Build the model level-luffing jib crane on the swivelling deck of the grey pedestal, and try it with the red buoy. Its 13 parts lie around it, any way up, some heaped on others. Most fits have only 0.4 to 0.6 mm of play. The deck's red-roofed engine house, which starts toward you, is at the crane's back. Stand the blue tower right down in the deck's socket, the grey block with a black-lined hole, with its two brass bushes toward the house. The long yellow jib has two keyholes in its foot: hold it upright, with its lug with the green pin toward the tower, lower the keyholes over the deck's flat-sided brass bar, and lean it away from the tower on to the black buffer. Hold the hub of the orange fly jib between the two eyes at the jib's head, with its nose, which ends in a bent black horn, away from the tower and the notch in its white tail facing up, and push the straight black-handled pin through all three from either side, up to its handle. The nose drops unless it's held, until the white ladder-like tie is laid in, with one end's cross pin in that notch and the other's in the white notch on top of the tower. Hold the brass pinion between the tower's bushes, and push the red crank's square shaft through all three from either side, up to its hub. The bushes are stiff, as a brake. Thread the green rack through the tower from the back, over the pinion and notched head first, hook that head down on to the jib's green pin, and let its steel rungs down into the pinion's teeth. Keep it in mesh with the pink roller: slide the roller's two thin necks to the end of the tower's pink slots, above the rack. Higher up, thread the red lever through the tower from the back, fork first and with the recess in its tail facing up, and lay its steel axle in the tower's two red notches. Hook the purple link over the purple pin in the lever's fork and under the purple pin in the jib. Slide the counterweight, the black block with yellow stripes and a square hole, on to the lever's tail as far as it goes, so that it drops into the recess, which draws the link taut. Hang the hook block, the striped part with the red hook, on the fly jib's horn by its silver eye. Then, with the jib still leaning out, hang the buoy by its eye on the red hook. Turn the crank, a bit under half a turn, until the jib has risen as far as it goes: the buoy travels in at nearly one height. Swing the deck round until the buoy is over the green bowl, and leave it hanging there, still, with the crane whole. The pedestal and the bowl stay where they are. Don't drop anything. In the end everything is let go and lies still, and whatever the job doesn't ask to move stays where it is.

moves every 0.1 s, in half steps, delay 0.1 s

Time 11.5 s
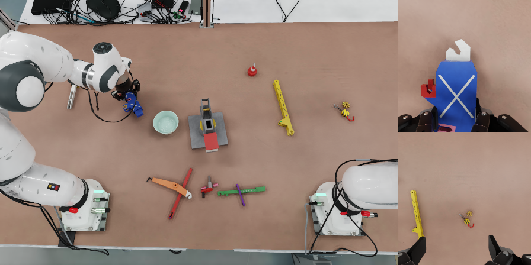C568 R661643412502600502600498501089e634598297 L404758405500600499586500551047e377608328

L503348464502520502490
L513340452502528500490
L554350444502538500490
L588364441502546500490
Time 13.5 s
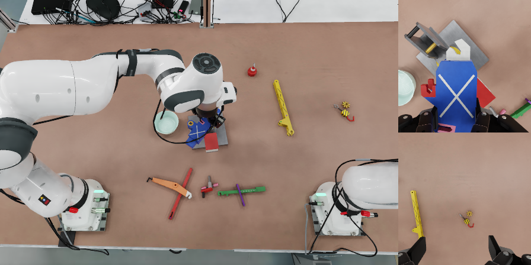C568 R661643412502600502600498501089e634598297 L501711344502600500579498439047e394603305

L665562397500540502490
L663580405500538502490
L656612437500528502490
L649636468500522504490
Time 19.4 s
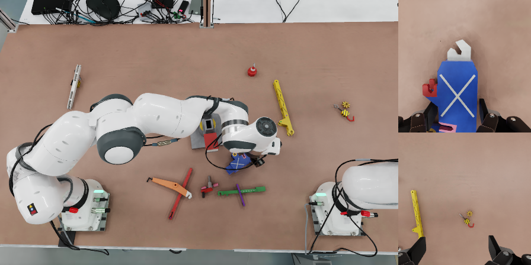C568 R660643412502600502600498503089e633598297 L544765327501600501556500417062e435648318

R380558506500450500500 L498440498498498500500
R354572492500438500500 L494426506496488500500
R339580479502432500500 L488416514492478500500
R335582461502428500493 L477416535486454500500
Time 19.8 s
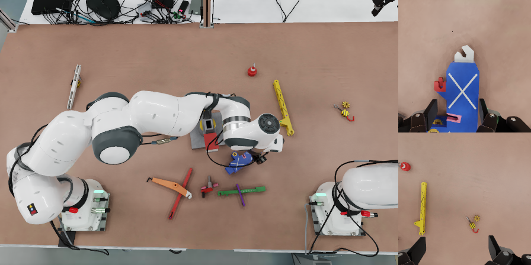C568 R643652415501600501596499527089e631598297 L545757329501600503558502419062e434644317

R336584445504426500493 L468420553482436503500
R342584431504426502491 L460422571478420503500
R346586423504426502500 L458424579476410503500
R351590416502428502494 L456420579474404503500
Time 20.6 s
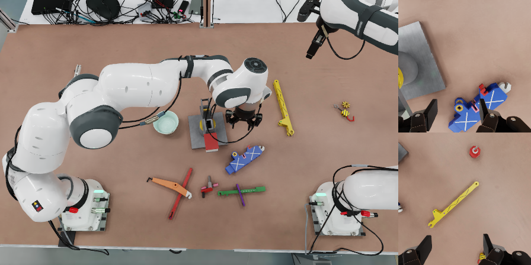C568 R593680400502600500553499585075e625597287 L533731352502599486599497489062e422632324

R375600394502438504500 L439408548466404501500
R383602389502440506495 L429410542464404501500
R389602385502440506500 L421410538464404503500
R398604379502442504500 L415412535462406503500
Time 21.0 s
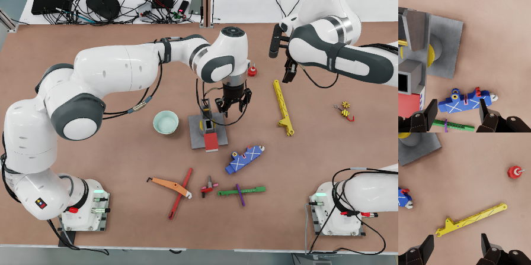C568 R572697386502600499523501597069e623597284 L524717361510596474592501538062e413624326

R406604377504444504500 L411414531460406501500
R414606370502446504500 L407420527460406499500
R420608368502446504500 L403424525460406499500
R430608364500448504500 L399430521460406497500
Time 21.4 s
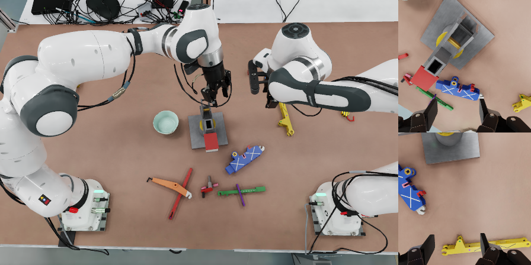C568 R557714369502600500495500600068e621597282 L510705368523590464563514576062e400614323

R438610362500448504500 L399434521460406497500
R450608363500450504500 L397440519460404495500
R460604367498452504500 L399444521460404493500
R472594379498456504500 L399450521460404491500
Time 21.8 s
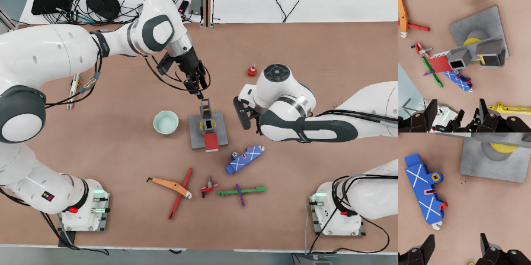C568 R547730348502600501469500595068e618597281 L494695371540582459522534591062e387605315

R481582389498460502500 L399452521458404491500
R489574410498468502500 L401456519458406489500
R494568426498474502500 L403458519458408489500
R499564452498480504500 L410464517462416487500
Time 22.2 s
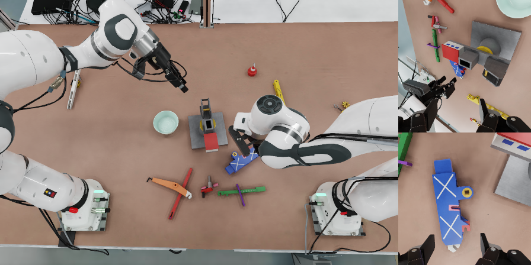C568 R544742332502600500452500587068e615597282 L477689374560572465481555581062e377599302

R501562470498486502500 L418468516466424487500
R502548484500490502500 L438472516474438487500
R502536492500492500500 L454476515480450489500
R500522496 L478480517488466490500
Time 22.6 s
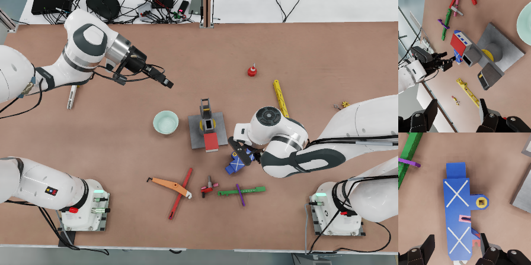C568 R544750327501600499446501584068e612598286 L464686375573564475459570558062e369596291

R500512500 L493482518494478492500
R500506502 L505484520500486494500
R500504504 L509484524502490494500
R500504504 L511484524504490494500
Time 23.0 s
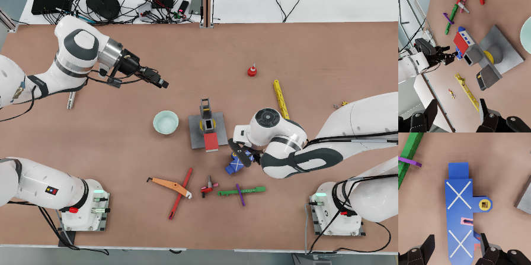C568 R544751326501600499445502584068e611599288 L461686374575562478454573551062e367596286

R500504502 L511484524504492494500
R502504502 L509488518504494496500
R502504500 L506490512
R504502500 L506492508
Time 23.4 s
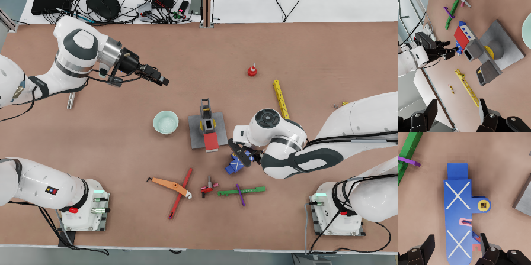C568 R544751326501600500444501583068e611599288 L461684376577561482454574549062e367596286

L506494504
L504498502
L504500502
L504500502
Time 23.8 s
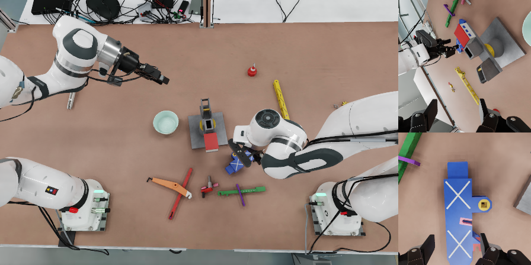C568 R544752326501600500445501583068e611599288 L462683376578560482454574550062e367596286

L504500502
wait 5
R500502500
R500506500
R500518500502500502500
R500530500
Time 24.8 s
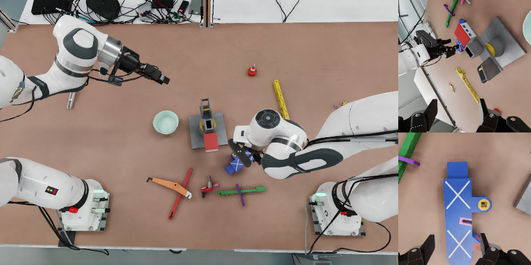C568 R544752326501600500445500583068e611599289 L462683376578560482454573550062e367596286

R500544498
R500552498
R498544500
R498542500
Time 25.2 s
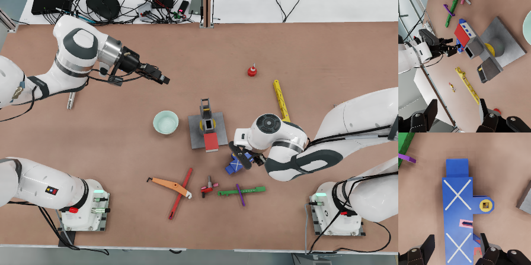C568 R545756326500600502444498583068e609600292 L462683376578560482454573550062e367596286

R496536502
R492532502
R490524502
R488524502
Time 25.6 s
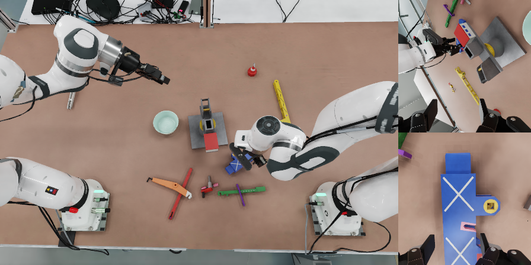C568 R546761326500600501445499583068e606602297 L462684377578561482454573550062e368596286

R488524502
R486522502
R486522502
R486522502
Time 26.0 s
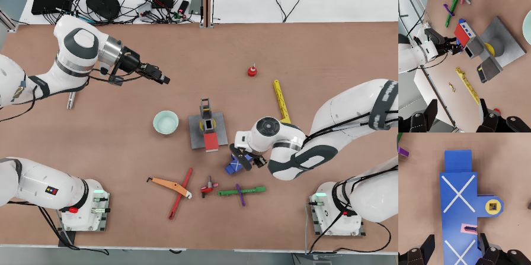C568 R546763326500600501445499583068e605603299 L462684377578560482454573550062e368596286

R486518502
R488516502
R488512504
R488510504
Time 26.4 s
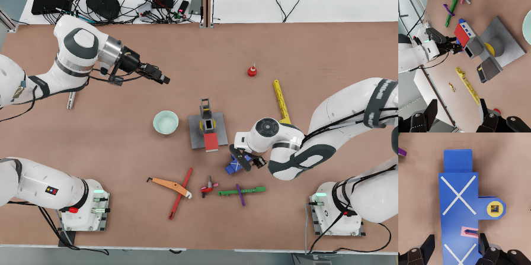C568 R546765326500600501445499583068e604604301 L462684377578560482454573550062e368596286

R488508504
R488506504
R490506502498500500460
R494506502498500500460
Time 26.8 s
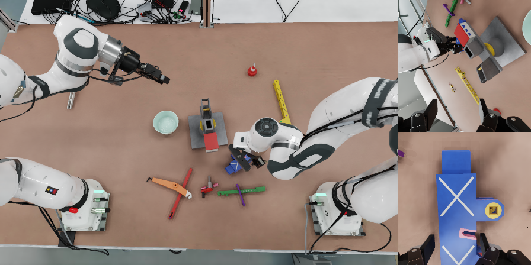C568 R545765326499600501445499583068e603604302 L462684377578560482454573550062e368596286

R498504502498500500460
R500502500500500500460
R502502500500500500460
R502502500500500500460
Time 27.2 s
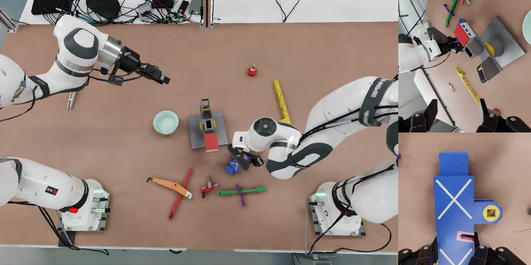C568 R544765326499600501445499583047e603604302 L462684377578560482454573550062e368596286

R502502500500500500460
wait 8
R502500500
R502498500
R502486500
R502474500
R502446504500502498490
R504420508
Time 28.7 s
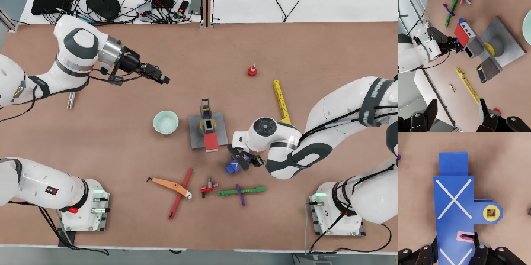C568 R543765326499600500445499584047e603604302 L462684377578560482454573550062e368596286

R513388524502510496490
R523364537504516494490
R536338551504530492490
R544324557502542490490
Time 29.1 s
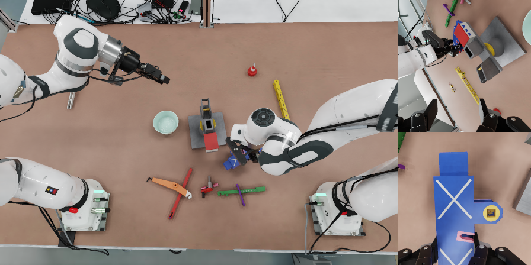C568 R543755329501600497452503588047e608601294 L462684377578560482454573550062e368596286

R547308547498552492490
R547300535492558494490
R540302503484566500490
R533310477478570505490
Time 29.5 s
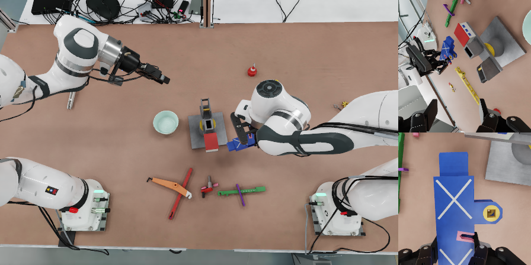C568 R548731337506600493476508597047e619597279 L462684377578560482454573550062e368596286

R514334448468576511490
R500356430462578515490
R480386423454580517490
R464406421450580517490
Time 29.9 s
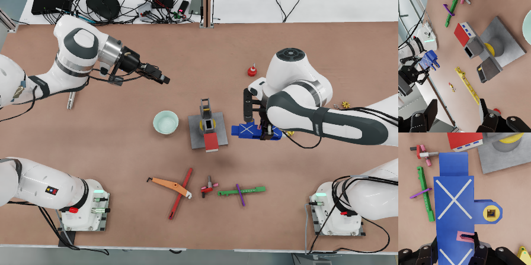C568 R549709332497597477514523596047e627597268 L462684377578560482454573550062e368596286

R450424429446578516490
R440434436442578516490
R434442448440578514490
R431448460438576512490
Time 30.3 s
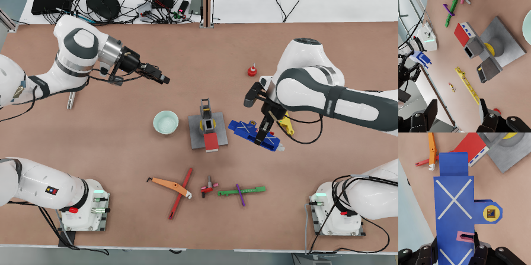C568 R542700324477588458548548573047e629597266 L462684377578560482454573550062e368596286

R431462472436576508490
R431472482434574506490
R432478494432574504490
R432482506430572504490
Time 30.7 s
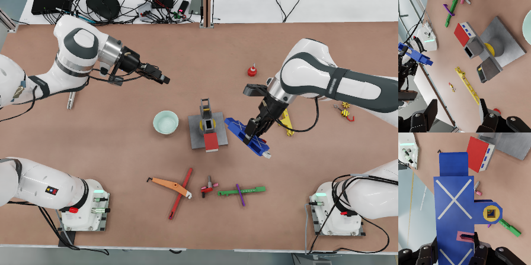C568 R532695320456572447568566532047e628597269 L462684377578560482454573550062e368596286

R435482518430572502490
R435482528430572502490
R437482540430570502490
R439482548428570502490
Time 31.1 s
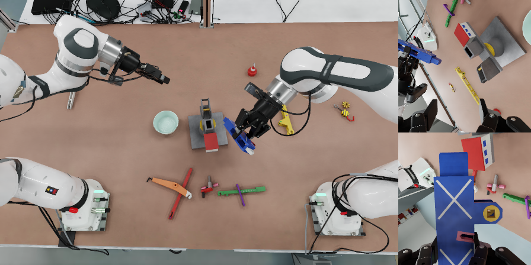C568 R523695323437553444572566481047e624596277 L462684377578560482454573550062e368596286

R444482556428568502490
R446484564426568504490
R446482572426566506490
R444482578426564510490
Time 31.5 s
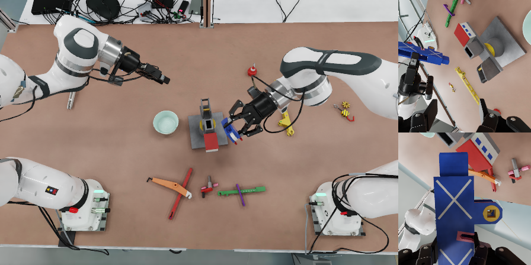C568 R515695331419535453559549436047e621597284 L462684377578560482454573550062e368596286

R440478582428560514490
R436476584433556518490
R436474580441550522490
R432470576449544526490
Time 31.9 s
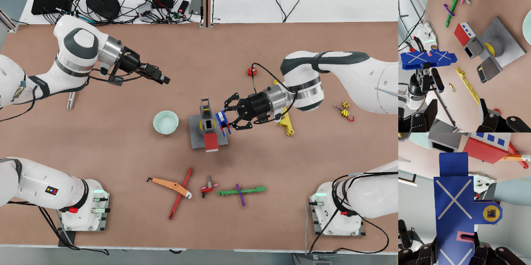C568 R507695343406517470533521408047e618598293 L462684377578560482454573550062e368596286

R438472562461534523490
R445476550471526523490
R459480533483518519490
R471482525490512516490
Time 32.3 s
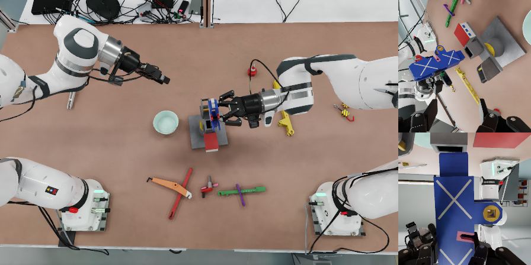C568 R500697351401506485516503401047e614601300 L462684377578560482454573550062e368596286

R480476515496508514490
R484470510498506512490
R486462508502506512490
R488460508502506512490
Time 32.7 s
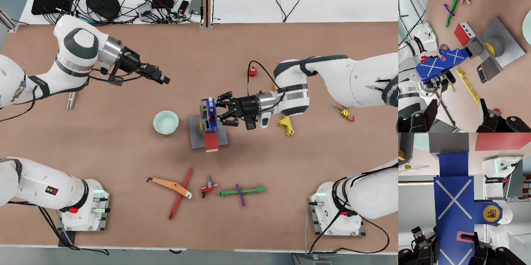C568 R499700352401504486514499401047e612602304 L462684377578560482454573550062e368596286

R488458508502504512490
R488458506502504512490
R490466504504504510490
R496476502504504506490
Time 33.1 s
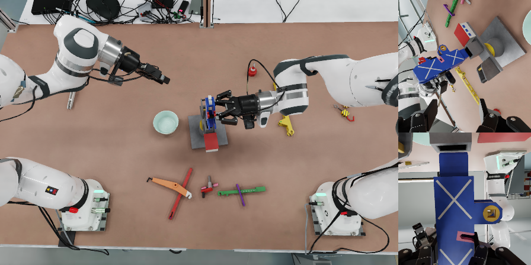C568 R497697353401501488512499401047e611602304 L462684377578560482454573550062e368596286

R502486500
R506490500
R508492500
R508494498
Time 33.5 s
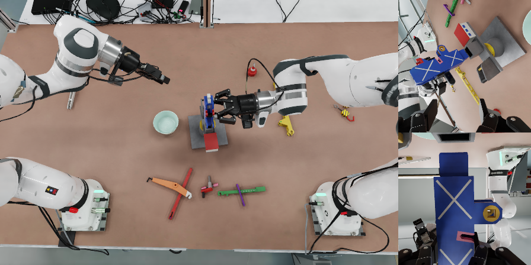C568 R496695354401499489511500401047e611602303 L462684377578560482454573550062e368596286

R506496496
R506498492
R506502492
R506504494
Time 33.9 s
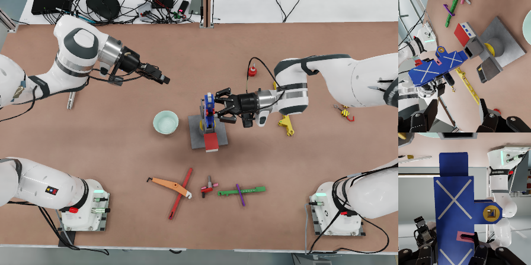C568 R497694354401499489511501401047e612602303 L462684377578560482454573550062e368596286

R504504496
hold
hold
hold
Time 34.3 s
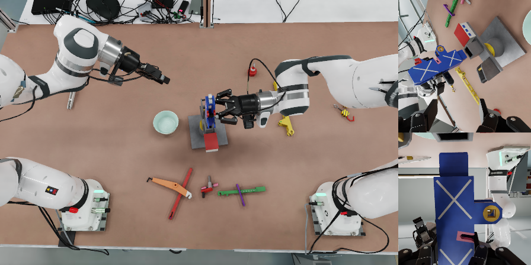C568 R497694353401499489511501401047e612601302 L462684377578560482454573550062e368596286

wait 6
R498504502
R496512500500498500490
R496518500
R494522500
R494526500
R494528500
R494530500
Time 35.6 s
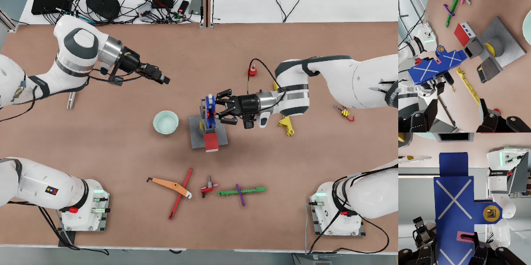C568 R497695353401499489511501401047e612602302 L462684377578560482454573550062e368596286

R494530500
R494530500
R494530500
R494528502
